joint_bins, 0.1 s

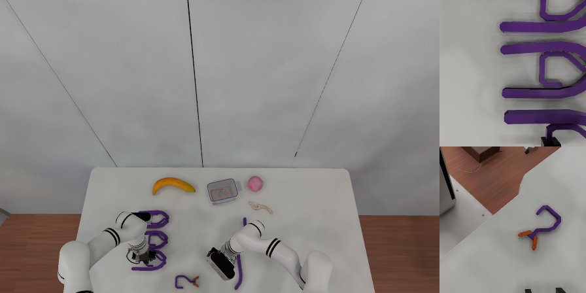R joints 54 104 -132 -62 -102 -65 85, 296 -14 59, -11 37 -92, 69 69 20, 34. L joints -58 -84 157 57 85 65 -213, 308 246 45, -16 1 -99, 0 -100 -1, 6. Camera 67 -22 1351, 50 -1 -87, -1 -100 1

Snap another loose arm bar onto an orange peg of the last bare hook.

135 127 123 134 130 119 98 104 131 124 124 122 132 129 131 0
